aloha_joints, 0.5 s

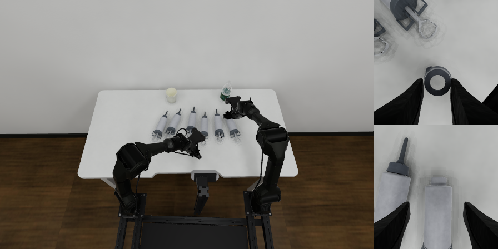R joints 11 118 -82 0 39 -3, 460 -226 78, 31 7 -95, 21 -98 0, 60. L joints -48 104 -60 1 27 -1, 254 -2 84, 22 -30 -93, -76 -65 3, 32. Camera -164 45 1079, 50 -1 -87, -1 -100 0
[-0.839, 1.819, -1.041, 0.010, 0.473, -0.016, 0.33, 0.192, 2.066, -1.438, -0.004, 0.684, -0.050, 0.63]

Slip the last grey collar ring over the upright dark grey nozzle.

[-0.815, 1.771, -0.963, 0.009, 0.428, -0.011, 0.22, 0.192, 2.066, -1.438, -0.004, 0.684, -0.050, 0.64]
